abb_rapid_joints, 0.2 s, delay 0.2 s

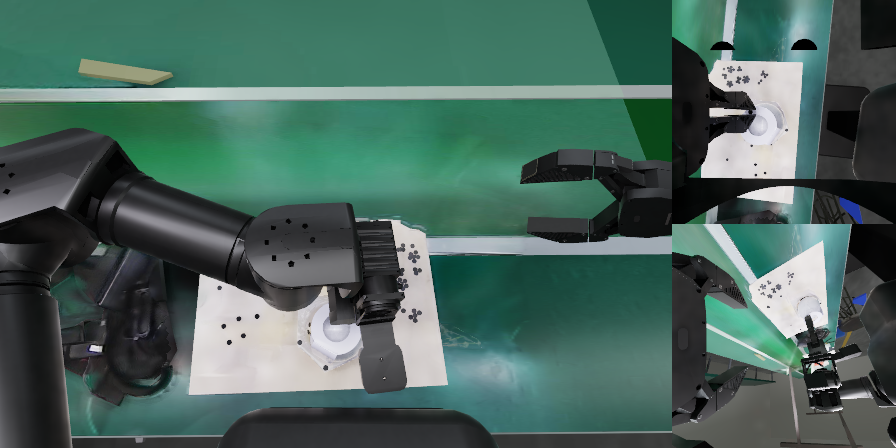R joints 23 -81 -26 -98 -13 -65 51, 370 -246 303, 23 83 -50, 27 44 86, 108. L joints -96 22 -98 -130 1 25 -85, 237 -28 144, 0 0 -100, -9 100 0, 9. Camera 153 2 762, 37 0 -93, 0 -100 0
T_ROB_R: MoveAbsJ [23.3,-81.3,-26.1,-98.3,-12.9,-64.5,51.1], vmax, fine, tool0;
T_ROB_R: g_MoveTo 107.8;
T_ROB_L: MoveAbsJ [-95.8,21.5,-97.9,-129.6,1.0,24.8,-85.0], vmax, fine, tool0;
T_ROB_L: g_MoveTo 9.2;

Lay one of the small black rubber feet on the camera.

T_ROB_R: g_MoveTo 107.7;
T_ROB_L: MoveAbsJ [-96.6,21.4,-99.2,-129.3,1.5,24.0,-83.6], vmax, fine, tool0;
T_ROB_L: g_MoveTo 20.4;
